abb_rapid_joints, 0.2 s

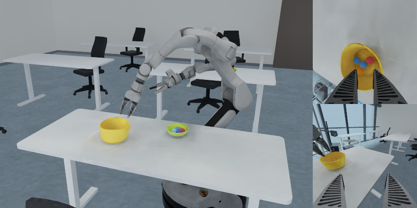R joints -128 4 7 -163 4 -17 6, 339 -261 217, 93 -1 -37, -2 -100 -1, 119. L joints -71 9 143 -92 -54 22 -22, 634 24 169, 40 -13 -91, -80 43 -42, 45. Camera 1019 1689 859, -32 -88 -34, -94 34 0
T_ROB_R: MoveAbsJ [-127.6,4.5,7.2,-162.7,4.5,-16.6,5.6], vmax, fine, tool0;
T_ROB_R: g_MoveTo 119.1;
T_ROB_L: MoveAbsJ [-70.8,9.5,143.3,-92.4,-54.2,21.9,-21.9], vmax, fine, tool0;
T_ROB_L: g_MoveTo 45.0;

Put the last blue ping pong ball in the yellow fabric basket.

T_ROB_L: MoveAbsJ [-71.1,9.6,143.3,-92.7,-54.2,22.1,-21.8], vmax, fine, tool0;
T_ROB_L: g_MoveTo 44.9;
